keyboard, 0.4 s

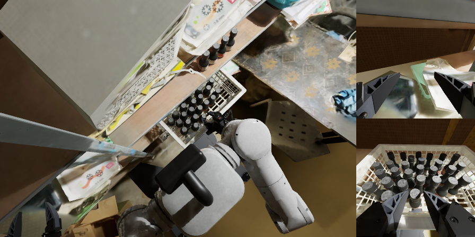R 152 1041 211, -54 64 55, 71 0 70, 36. L -439 657 -158, -34 26 90, 94 1 35, 90. Camera 858, 0 98 19, 100 0 0

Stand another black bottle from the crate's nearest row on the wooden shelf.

R> a2 f11 w2 x24
